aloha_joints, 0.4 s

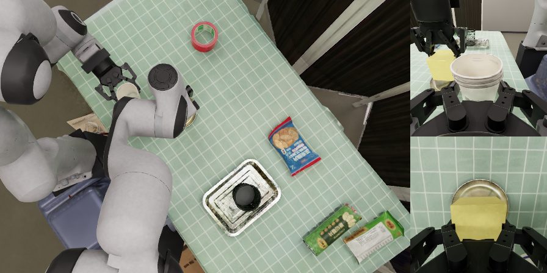R joints 34 26 13 -115 -9 140 94, 410 193 85, -1 0 -100, -100 -7 1, 60. L joints 3 21 43 -147 -57 89 129, 294 302 108, 14 -93 -34, -99 -15 0, 62. Camera 391 -19 1036, 5 7 -100, 84 -54 0
[0.045, 0.373, 0.751, -2.558, -0.987, 1.546, 2.244, 0.73, 0.598, 0.455, 0.235, -2.009, -0.153, 2.441, 1.637, 0.71]

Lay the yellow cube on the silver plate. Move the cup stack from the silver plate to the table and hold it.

[0.056, 0.366, 0.764, -2.569, -0.961, 1.544, 2.255, 0.72, 0.608, 0.482, 0.225, -2.021, -0.167, 2.483, 1.655, 0.24]
